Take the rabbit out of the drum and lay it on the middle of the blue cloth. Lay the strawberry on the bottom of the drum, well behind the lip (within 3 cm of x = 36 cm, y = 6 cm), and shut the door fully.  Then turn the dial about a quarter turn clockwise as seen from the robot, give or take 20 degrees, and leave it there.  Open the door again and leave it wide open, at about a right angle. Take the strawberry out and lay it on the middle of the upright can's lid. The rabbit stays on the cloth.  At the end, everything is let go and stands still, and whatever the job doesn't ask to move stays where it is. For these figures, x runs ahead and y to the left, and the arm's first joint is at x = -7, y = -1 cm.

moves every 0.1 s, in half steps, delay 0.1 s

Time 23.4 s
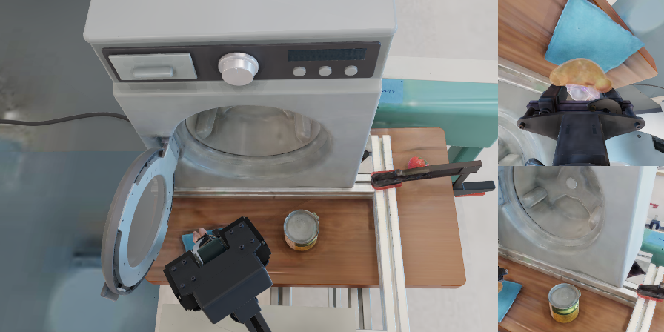C565 R463719309468581550423509437037

R499518498
R499518498
R499516498503500501490
R500514500
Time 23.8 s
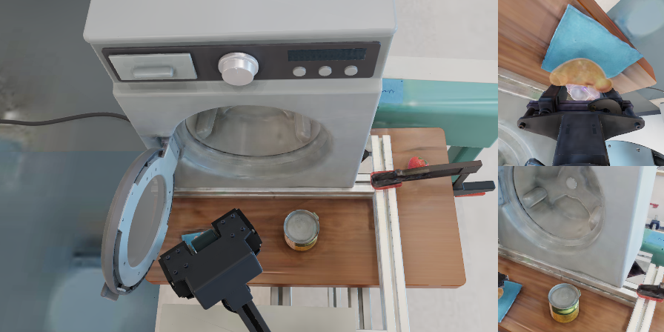C565 R462722308468581550423508437037

R499514498
R500512500
R498506501500500500514
R498502501500500500513
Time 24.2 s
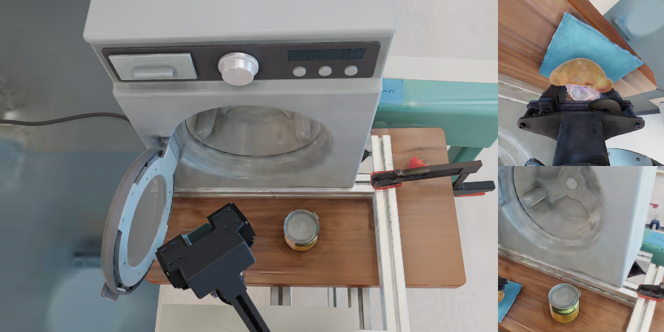C565 R462724308468580550423508437037

R500500500500500500511
hold
hold
hold
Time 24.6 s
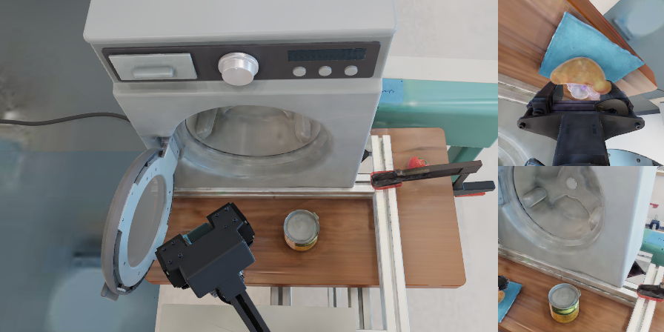C565 R462724308467580550423508437048

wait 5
R510460492508500503500
R520422485514502507500
R543424493510512504500
R562450504503522497500
R563472506497522493500
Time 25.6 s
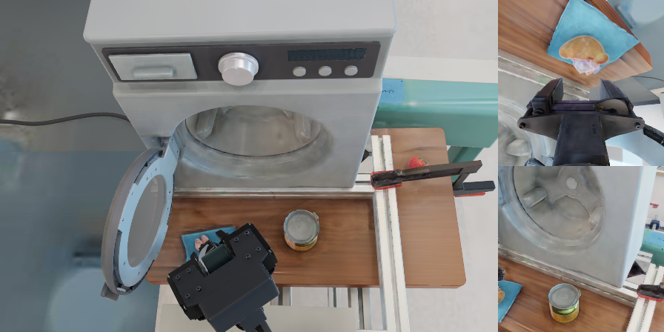C565 R465713307466576556421510439048

R567480511495526493500
R576486511492530490500
R567492509492526492500
R566490511493528494500
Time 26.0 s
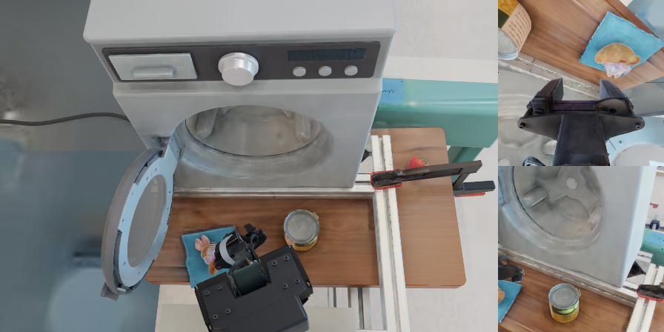C565 R478710309480580557413512452048

R573490513491530493500
R563488515494526496500
R564490512494526496500
R572488515492530497500
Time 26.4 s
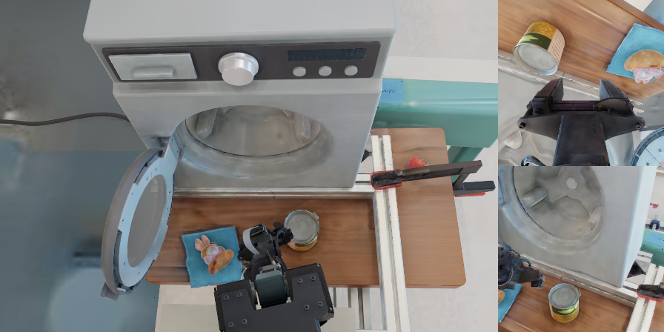C565 R492709311494585553406513469048

R565490514494526496500
R566490513494526496500
R572490511490528498500
R570488512491528499500
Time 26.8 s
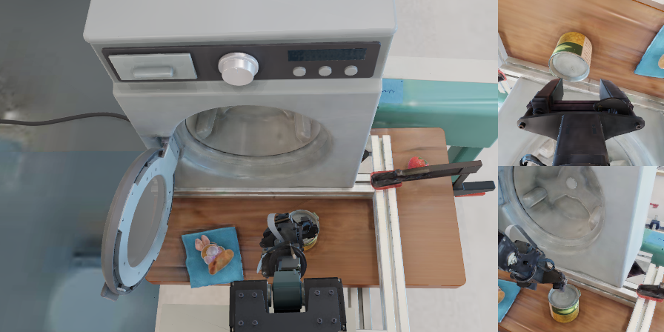C565 R504708313505588547402514485048

R570490512491526499500
R576494509489526500500
R577496509489526500500
R577494509488526503500
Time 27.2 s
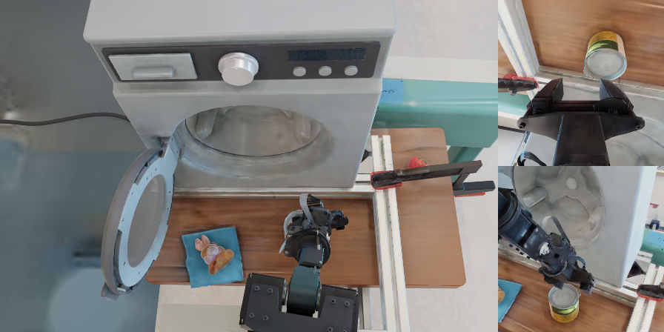C565 R516706316512590542401515498048

R577494509488524503500
R581494512488524503500
R556496505492518501500
R554498510491514504500
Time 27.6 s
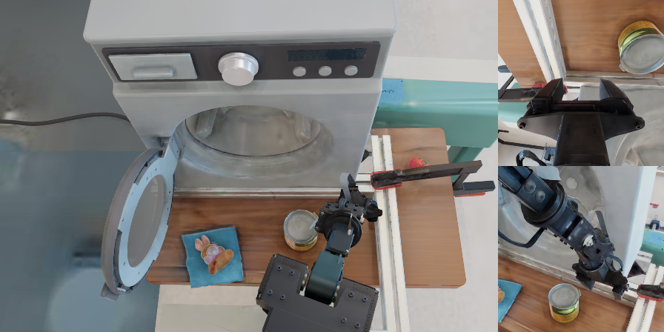C565 R530704319516593533402513512048

R561498516485512506500
R575496523485512506500
R553498512491508504500
R548502517487504505500
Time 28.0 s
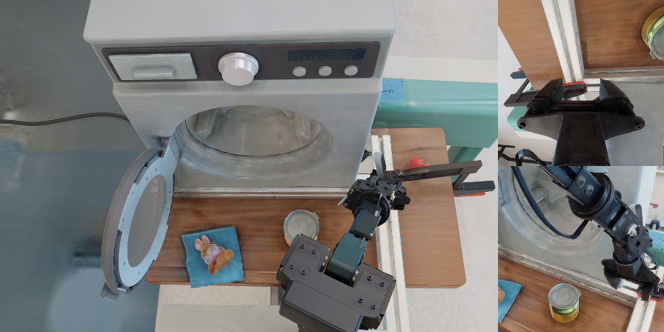C565 R541703323515596525402511518048

R553500528482500508500
R562502539482500508500
R557506543480496509500
R554508547479492511500
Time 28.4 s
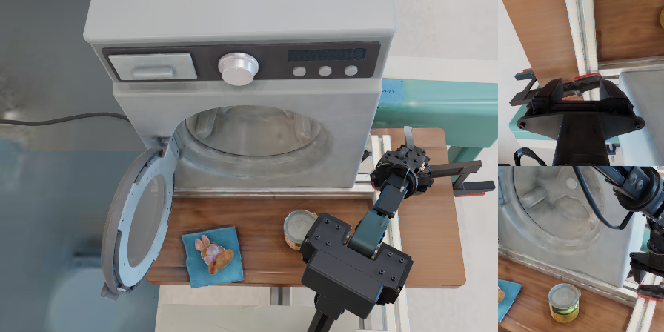C565 R552703331509599512402507517048

R542508537484494509500
R535510542483492507500
R533506553482486510500
R523508540489490505500
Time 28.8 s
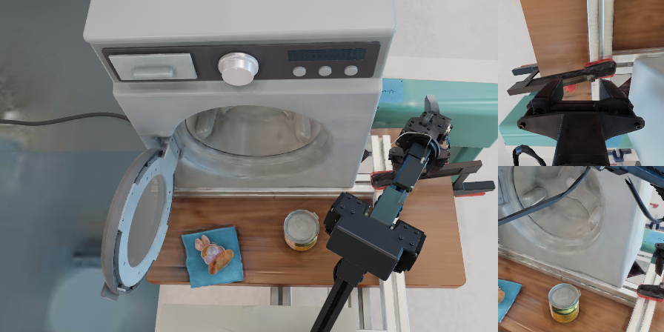C565 R558703339503600503401502511048

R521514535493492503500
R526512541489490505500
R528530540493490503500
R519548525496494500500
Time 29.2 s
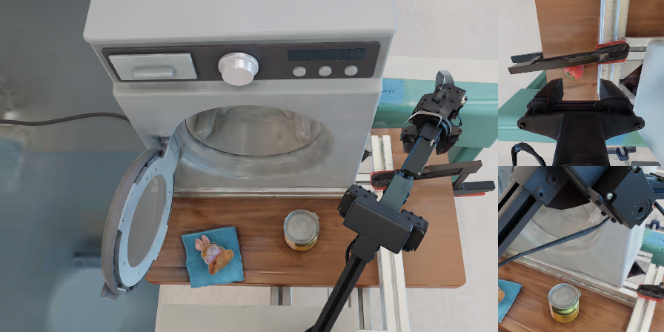C565 R564704348500600498400500505048

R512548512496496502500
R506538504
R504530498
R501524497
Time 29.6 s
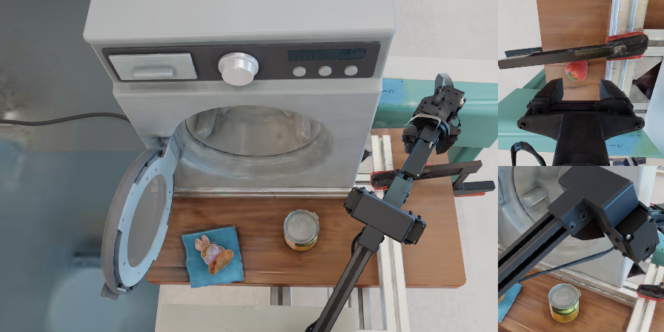C565 R565713350499600495400499503048

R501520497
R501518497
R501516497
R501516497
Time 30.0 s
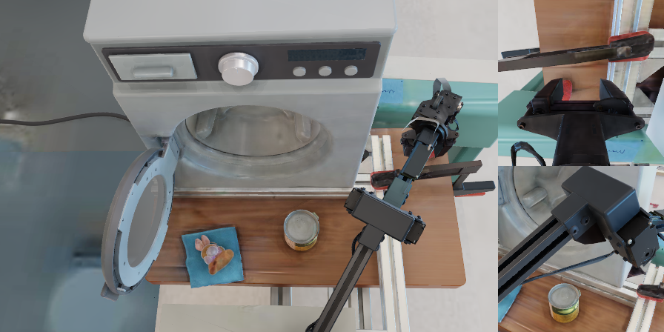C565 R566715351499600496400499503048

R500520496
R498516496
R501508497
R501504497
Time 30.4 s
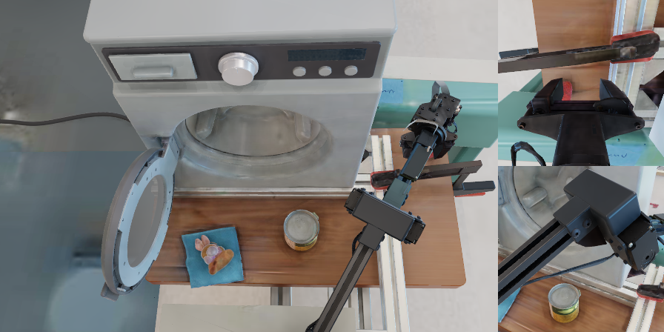C565 R566717351499600496400499503048

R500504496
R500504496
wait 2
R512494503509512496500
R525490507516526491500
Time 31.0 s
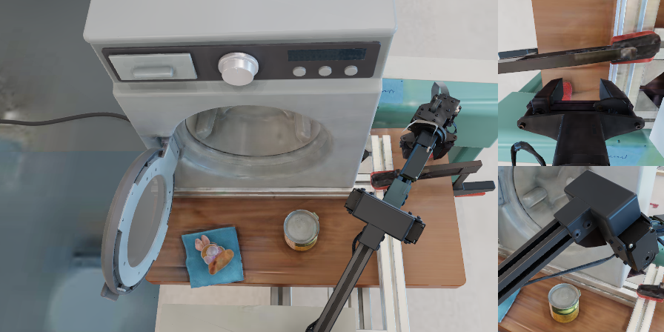C565 R566718351500600497400500503048

R523494508517532493500
R520488511518532492500
R520494507517532495500
R518496507518530497500
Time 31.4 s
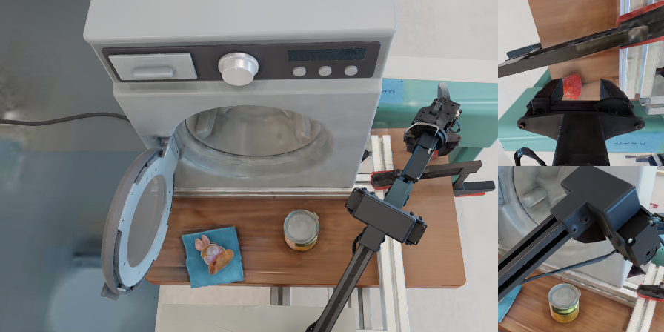C565 R569718354507599508402505521048

R518496507516528497500
R516496508516526497500
R511498506513520499500
R510496504513520499500
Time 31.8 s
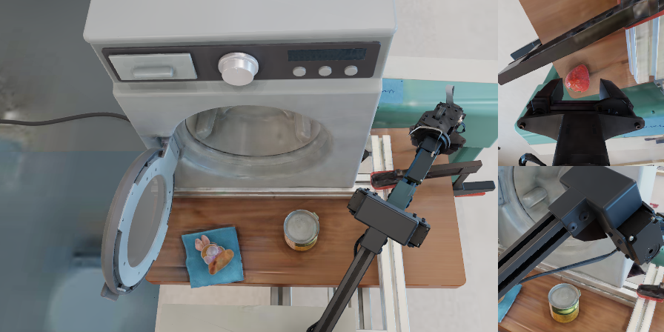C565 R572718356512598518407504537048

R511496506513522499500
R513496505513522499500
R507498501509514501500
R504496498503506501500
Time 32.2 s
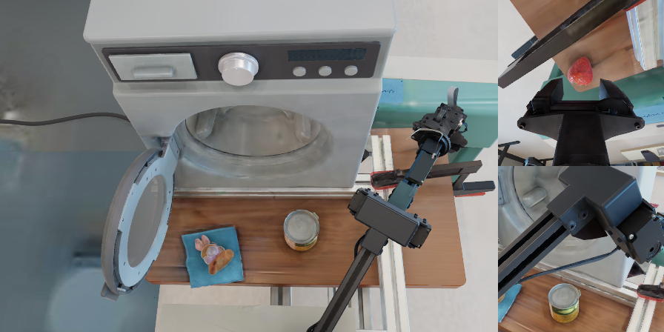C565 R574718358516596524412502548048

R501496497
R502496499
R502496499
R502496499
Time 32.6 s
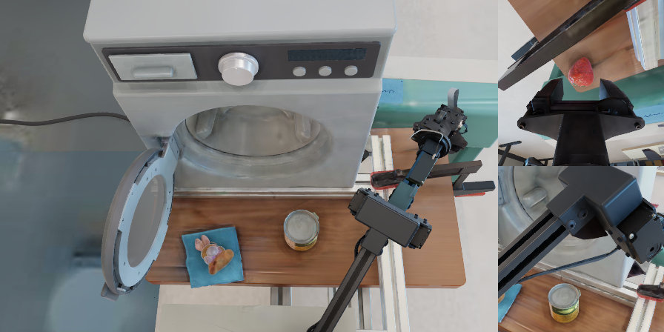C565 R574718357516596524413502549048

R502496499
hold
hold
hold
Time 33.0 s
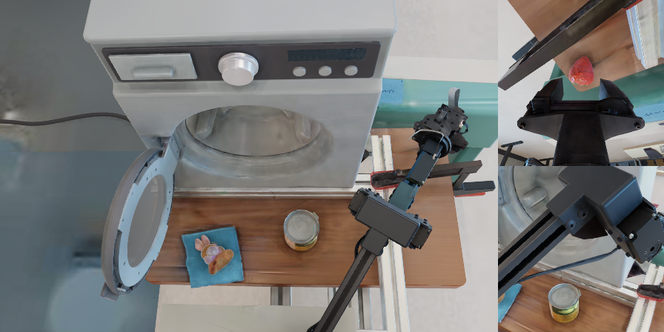C565 R574718357516596524413502550048

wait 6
R500520504
R500534511
R499534509
R495540504497498503500
R496532506
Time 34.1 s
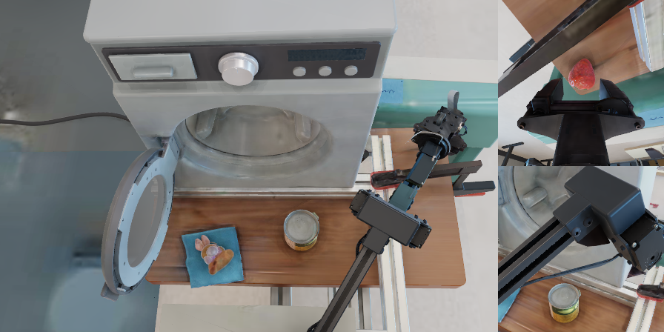C565 R575721358516596524414501551048

R497526508
R495524504
R497522503
R499520503
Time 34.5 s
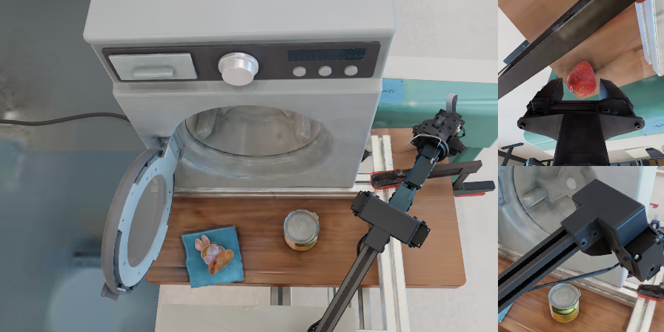C565 R575725359516596525414501551048

R499522503497498499500
R497522503
R496520502
R497514499496498502474
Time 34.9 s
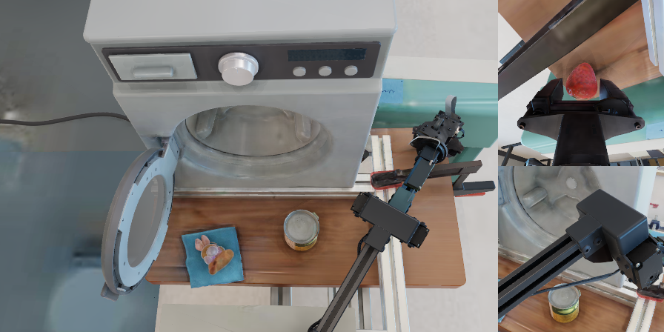C565 R576727360516595525414501551048

R495508498496498502474
R496506500497498499484
R497508499497498499485
R496508500498498501486
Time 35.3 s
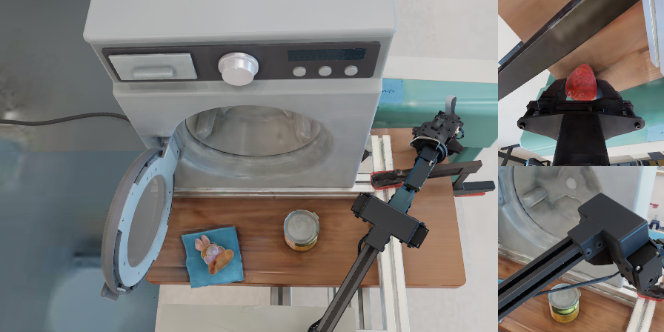C565 R576728360515596525414501551037

R497506499498498501486
R497506499
R499504498
R499504498
R499504498
R499504498
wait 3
R497456493502502499490
R496412486
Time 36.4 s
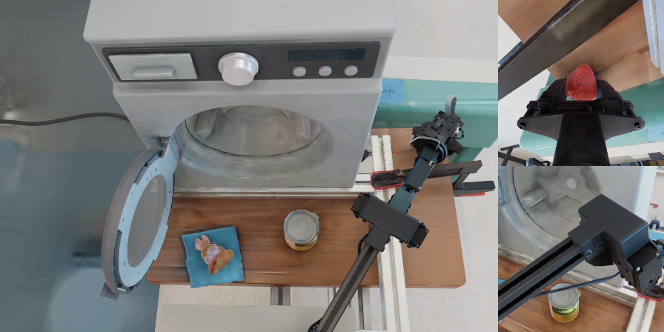C565 R576728360515596524414501551037

R498384486507502495490
R504366494513502490490
R486388467510504492490
R468414444507504495490
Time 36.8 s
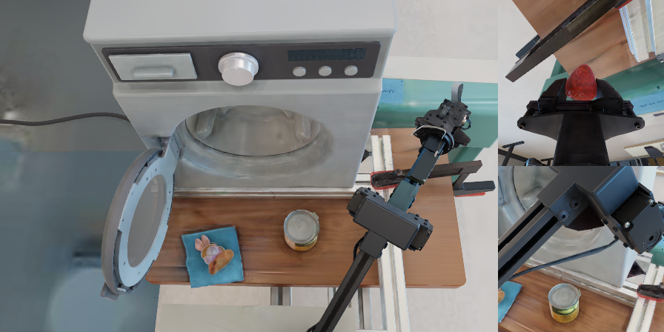C565 R573711356516595525414501551037

R461442434503506497490
R467460438503508497490
R467474438501506497490
R462478440503504497490
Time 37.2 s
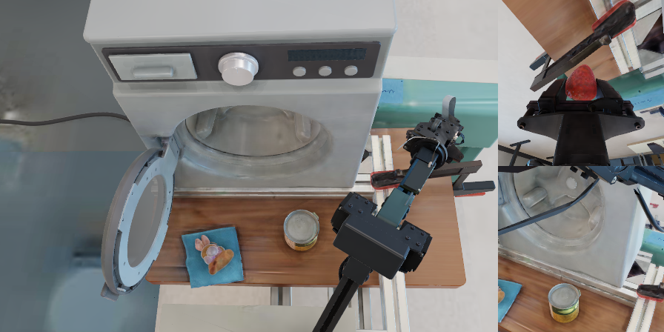C565 R564704342516596524416501554037

R461476443504504494490
R459474444504502494490
R473480466505500496490
R469480472507498495490
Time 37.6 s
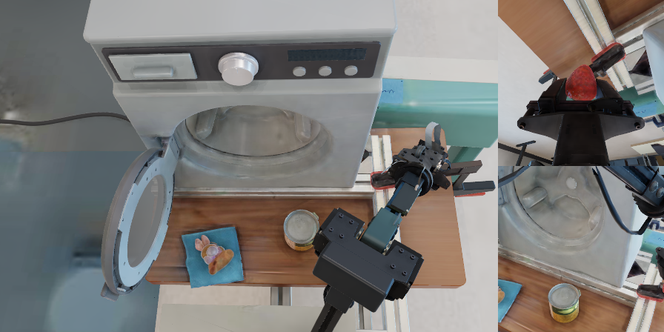C565 R558702332518595524417502556037

R457480464508498494490
R445478456507498495490
R466480475505496496490
R456482488507490495490
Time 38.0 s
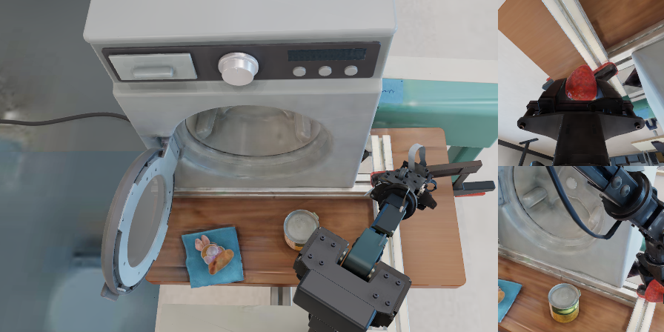C565 R551700324520595525418502557037

R442484485508486494490
R425484482507482495490
R454484493507488495490
R452484505507484497490
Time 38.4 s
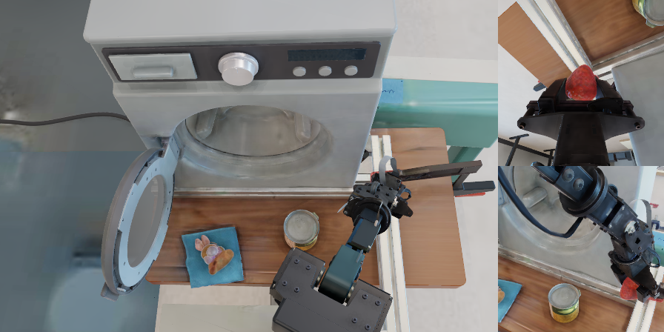C565 R540699320519594529414502550037

R438484509507478497490
R422486507507472497490
R421484514507470497490
R422486516507470497490
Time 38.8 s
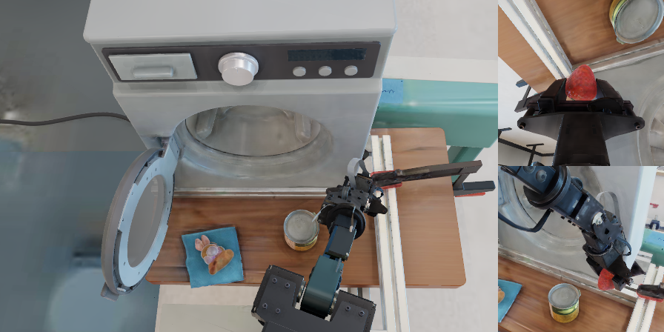C565 R528698321516593533407502538037

R430486514508472499490
R427486513508472499490
R426486516510470498490
R428488515510472498490
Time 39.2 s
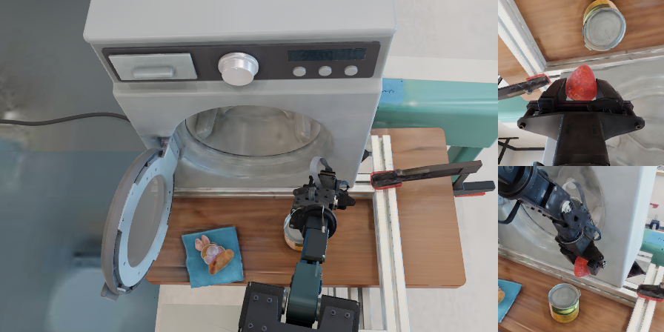C565 R515697324510592538402502520037

R429488517508474499490
R425488523509472501490
R428488524509472501490
R435492536509476501490
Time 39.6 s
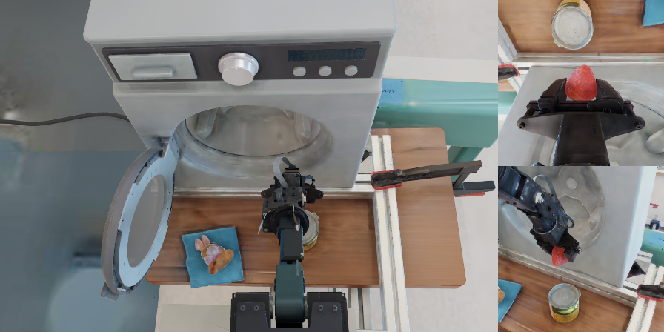C565 R500696326502591541400502501037

R440490553509478501490
R442492557508478499490
R458494565508486499490
R474498572507494501490
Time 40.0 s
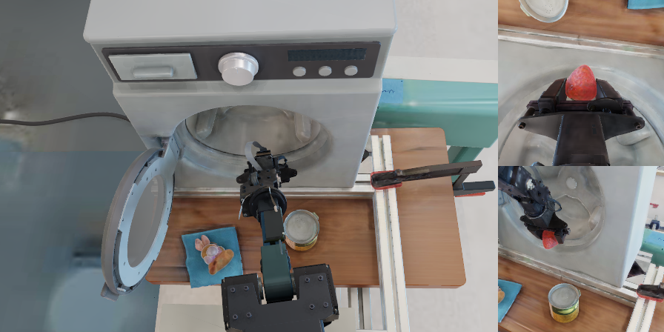C565 R491695336497589546400502490037

R484498574507498501490
R491498545
R497500540
R499502544
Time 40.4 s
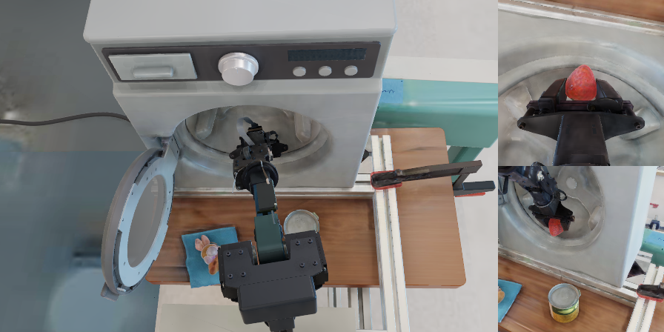C565 R488696348497588548401503488037

R500502546504500500490
R500502537
R499498529504502500490
R499494518
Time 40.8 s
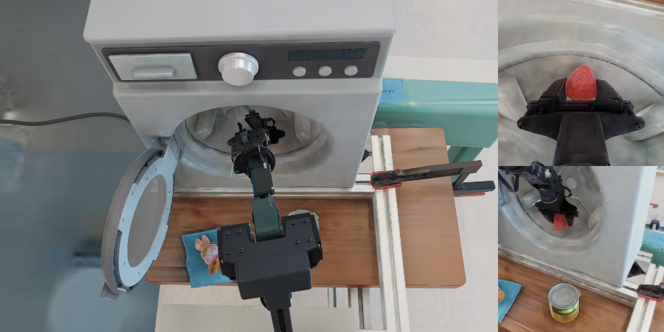C565 R487698354496587548401503487037

R499500513
R500504511501502502490
R500504511
R500504511
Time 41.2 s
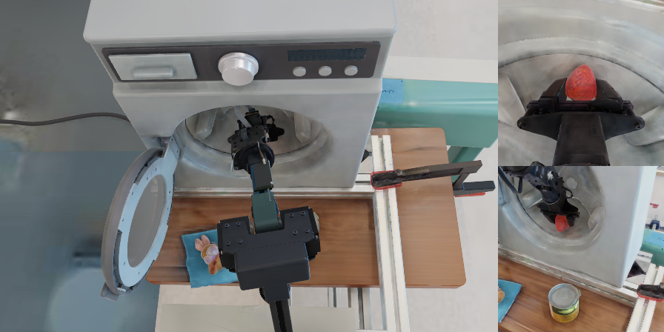C565 R487700356497588548401503488037

R498504512502500499490
R498504510
R499498509501500502514
R500498504501500502513
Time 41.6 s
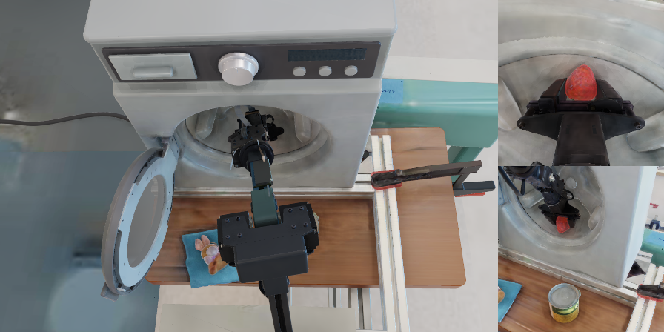C565 R487701357497588547401503488038

R499498503502500499510
R497492503
R499492503
R500490504
R499494503
R499494503
R499496503
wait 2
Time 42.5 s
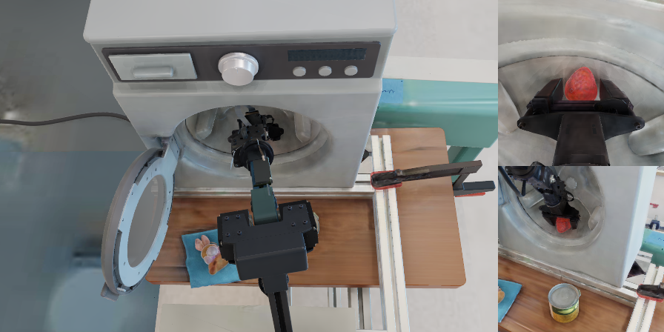C565 R487702357497588547401502488048

R501468476504498500500
R497438451507498501500
R493436436510496502500
R488456431510496502500
R489472429507494501500
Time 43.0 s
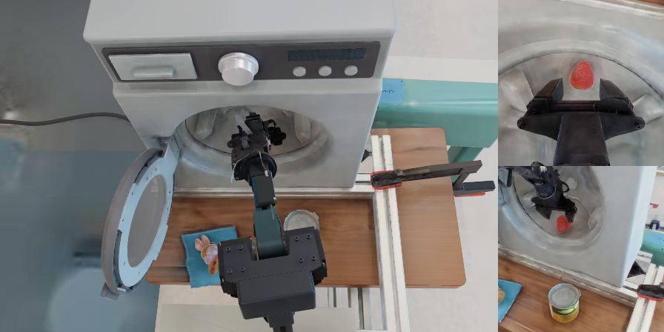C565 R488693349496586551401502489048

R488482455505496502500
R484478457503492501491
R480474443503490501491
R476466432503488501495
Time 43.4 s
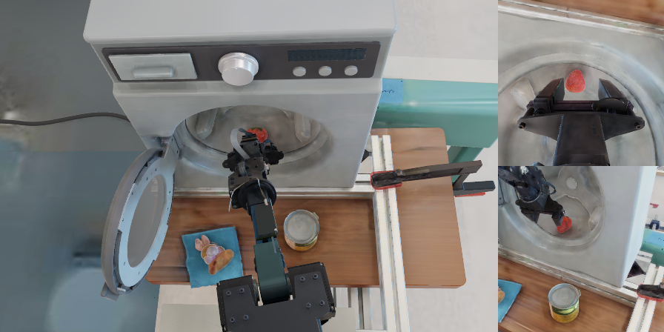C565 R486689339493584553401501486043

R481476456503490501500
R470454454499484498492
R454430441494476496492
R440408434495468498488
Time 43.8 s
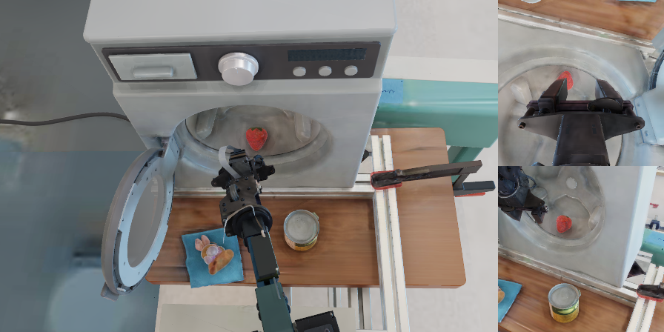C565 R481681329489585551402501479035

R439408437493468499492
R439404439494468496488
R437406438492466497491
R437406438491464495488
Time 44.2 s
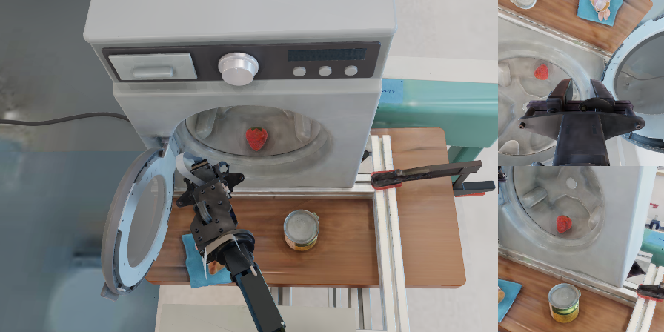C565 R468663314482590539410501457019

R439408437490464496492
R434416441488462492492
R430424447486460488495
R424450469486466488493
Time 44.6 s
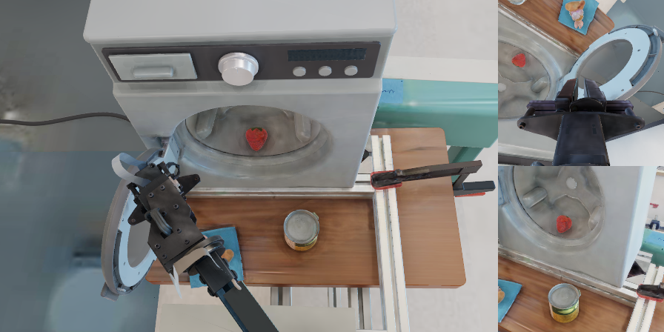C565 R458647304479594528419500441006

R420478490488472488500
R423490498488476488500
R424500504489480489500
R425506512492482492500
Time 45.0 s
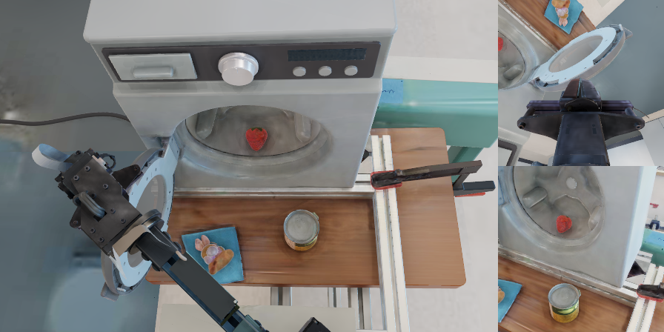C565 R444641302482597518430500428000

R425514517494484492500
R450512510495488493500
R470538502495492493500
R485562500498496494500
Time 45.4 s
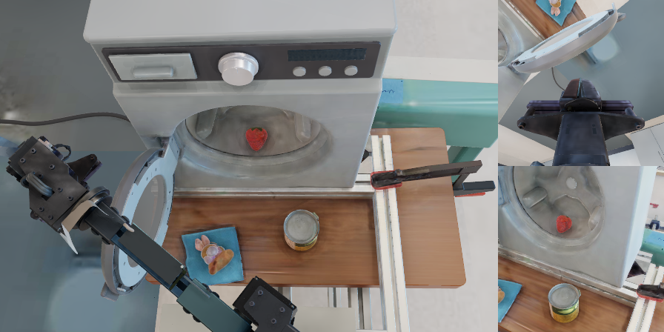C565 R432642305485598513435500424000

R487566499498496494500
R523548488496502495500
R555528481500506500500
R550510485501506502500
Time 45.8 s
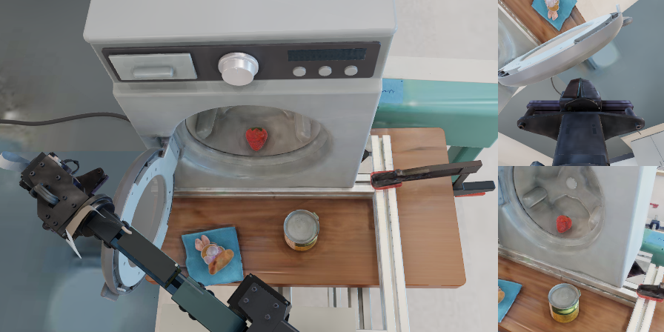C565 R433654304488599511436501423000

R554496488503508503500
R567500489503512501500
R579500486503516503500
R580500494504520505500
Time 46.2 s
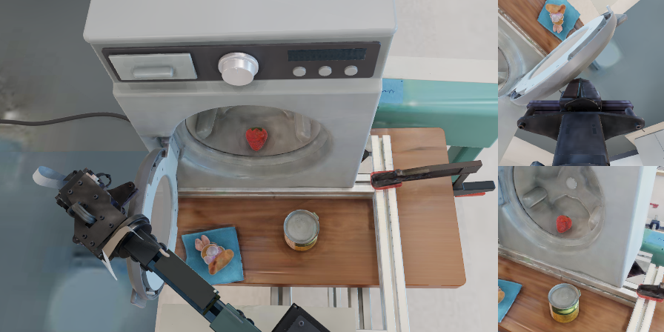C565 R445654300486598514432501427000

R581500501505524507500
R578500504507526506500
R578500510509530507500
R578500519513532510500
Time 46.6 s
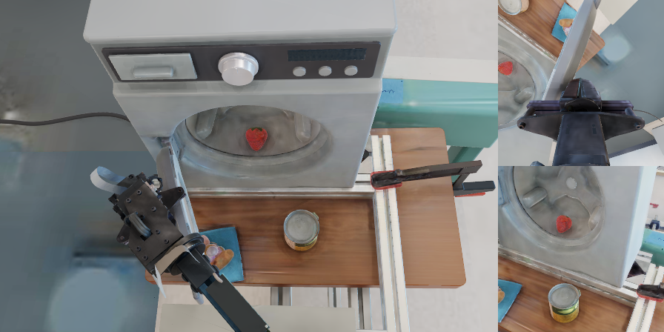C565 R459653300484597521421501438000

R557500517509524507500
R554502521513524505500
R557504528518530507500
R562504535523532512500
